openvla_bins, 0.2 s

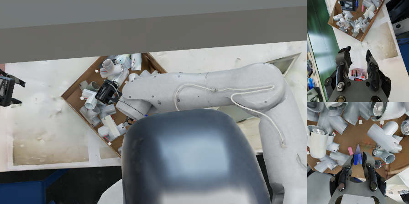R -50 19 1214, -5 12 99, 50 -85 13, 25. L -368 -27 1044, 67 8 74, -23 97 10, 42. Camera 1257, 0 -18 -98

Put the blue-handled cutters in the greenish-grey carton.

130 125 98 128 128 128 0 128 128 128 128 128 128 89
